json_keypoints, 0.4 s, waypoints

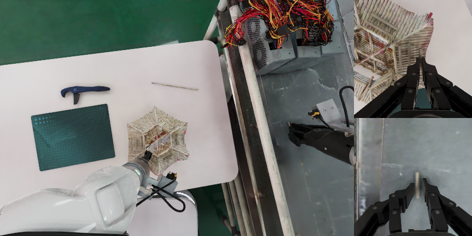R 467 -423 201, 27 9 -96, 32 -95 0, 14. L 347 59 134, -2 -6 -100, -89 45 0, 3. Camera 452 1 865, 7 -7 -100, -1 -100 7
{"right": {"points": [434.9, -433.0, 316.4, 461.4, -406.6, 201.1, 472.3, -438.8, 201.2]}, "left": {"points": [350.2, 65.9, 253.8, 336.8, 64.3, 134.0, 357.8, 53.8, 134.1]}}

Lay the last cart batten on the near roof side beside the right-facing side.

{"right": {"points": [433.9, -431.7, 315.2, 462.6, -411.5, 200.0, 469.2, -430.4, 200.1]}, "left": {"points": [348.9, 65.0, 252.7, 328.9, 67.1, 132.8, 363.1, 49.4, 133.0]}}
